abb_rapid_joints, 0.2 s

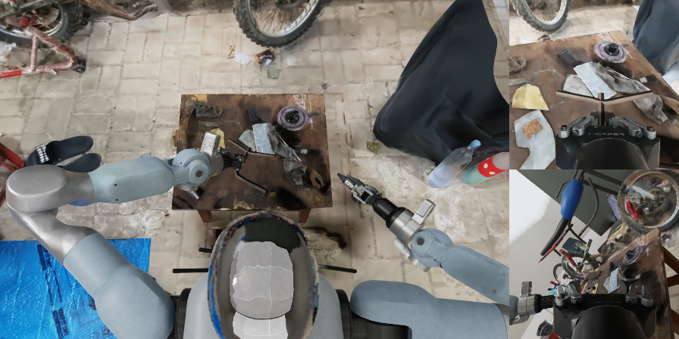R joints -27 -10 -51 122 120 16 -32, 398 -235 195, 74 64 -19, 28 -56 -78, 69. L joints -37 -40 89 -112 -117 14 -27, 513 64 87, 48 -42 -77, -46 -87 19, 11. Camera -37 1 1180, 42 2 -91, 1 -100 -2
T_ROB_R: MoveAbsJ [-26.7,-10.1,-50.7,122.1,120.1,16.1,-31.8], vmax, fine, tool0;
T_ROB_R: g_MoveTo 69.0;
T_ROB_L: MoveAbsJ [-37.3,-40.2,89.0,-111.9,-116.8,14.5,-27.3], vmax, fine, tool0;
T_ROB_L: g_MoveTo 11.3;

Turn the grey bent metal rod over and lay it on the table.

T_ROB_R: MoveAbsJ [-26.6,-10.2,-50.6,122.3,120.1,16.0,-31.9], vmax, fine, tool0;
T_ROB_R: g_MoveTo 70.2;
T_ROB_L: MoveAbsJ [-36.4,-45.2,90.3,-111.6,-112.7,16.9,-34.2], vmax, fine, tool0;
T_ROB_L: g_MoveTo 0.0;
